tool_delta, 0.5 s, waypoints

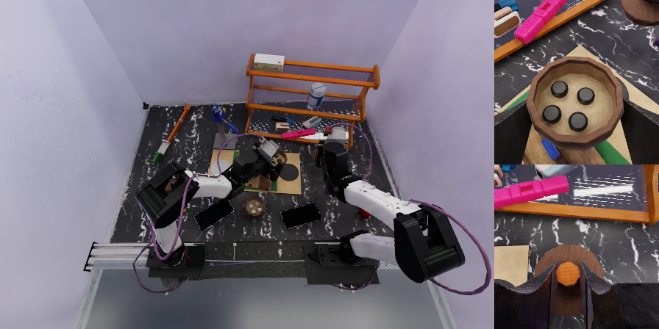R 268 725 479, 13 37 92, 99 -2 -13, 21. L 84 738 453, 74 23 64, 65 2 -76, 81. Camera 845, -3 86 51, 100 4 0

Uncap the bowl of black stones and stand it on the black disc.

R476657524423500534479 L461539559508505496459
